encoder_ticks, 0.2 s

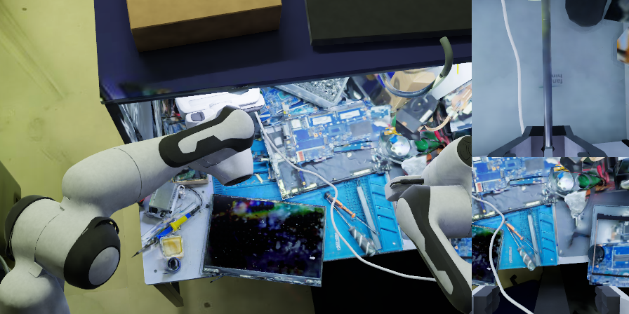R joints -1 -38 0 -159 1 121 45, 327 -395 298, -2 2 -100, -3 -100 -2, 78. L joints -5 34 -35 -107 136 110 90, 675 57 293, 99 16 1, -16 99 3, 6. Camera 10 44 1548, 33 -2 -94, -7 -100 0
2036,1618,2043,238,2059,3419,2558,78,1994,2431,1655,832,3597,3302,3070,6

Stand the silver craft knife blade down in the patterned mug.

2036,1618,2043,238,2059,3419,2558,78,1980,2507,1668,870,3613,3307,3046,0
